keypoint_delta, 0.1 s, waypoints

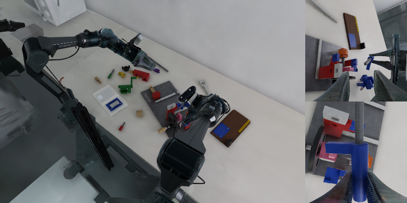R 173 727 478, -13 86 49, 72 -26 64, 17. L -8 615 628, 84 50 -23, 31 -78 -54, 30. Camera 907, 0 81 58, 100 0 0

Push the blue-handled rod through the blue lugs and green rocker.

R454489543516468555492471530 L500499500501498498498504503
